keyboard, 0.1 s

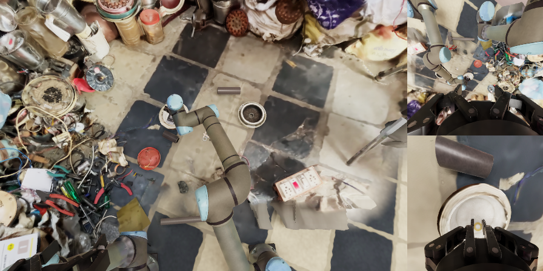R -176 1119 501, -15 96 23, -93 -21 28, 23. L -239 427 -81, -6 88 47, -99 -1 -10, 87. Camera 1151, 0 95 31, 100 0 0

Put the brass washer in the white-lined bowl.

R> x1
